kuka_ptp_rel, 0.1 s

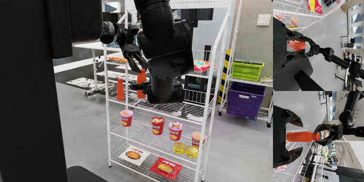R joints 6 -22 36 -63 -13 -33 22, 375 -21 -45, 61 77 -20, 79 -62 0, 89. L joints -40 30 -68 -74 15 -4 -65, 366 -34 31, -32 -73 -60, -92 40 0, 31. Camera -474 -554 278, 78 52 -34, 55 -83 0

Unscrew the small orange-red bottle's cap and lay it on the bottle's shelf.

R: GRIP(47.4)
L: PTP_REL {A1 -0.01, A2 -0.01, A3 0.00, A4 0.07, A5 0.01, A6 -0.03, A7 -0.01}
L: GRIP(0.0)
